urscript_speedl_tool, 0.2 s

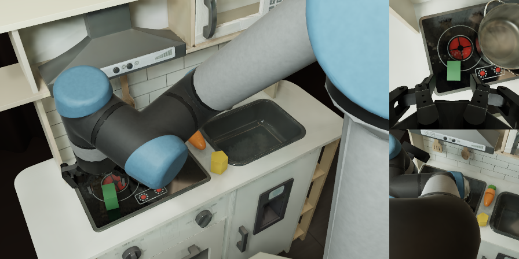R -172 584 482, -8 97 25, 95 0 31, 54. Camera 671, 0 68 74, 100 0 0

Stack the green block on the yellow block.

speedl(in_tool([0.001, 0.003, 0.059, 0.00, 0.00, 0.00]), a=5)
rq_move(112)
